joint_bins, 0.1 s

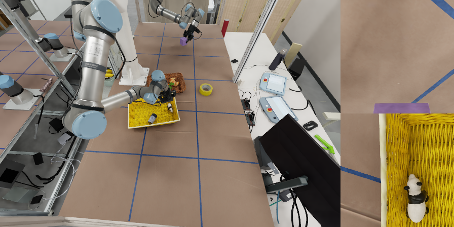R joints 38 -102 119 -51 111 144, 365 -399 134, 19 25 -95, -94 -22 -24, 50. L joints -64 -110 -83 -69 -161 -42, 491 483 121, -48 -33 -81, 58 -82 0, 57. Camera 419 -1138 999, -4 57 -82, 100 6 0

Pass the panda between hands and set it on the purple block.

125 129 120 135 126 128 173 131 128 136 112 128 119 51
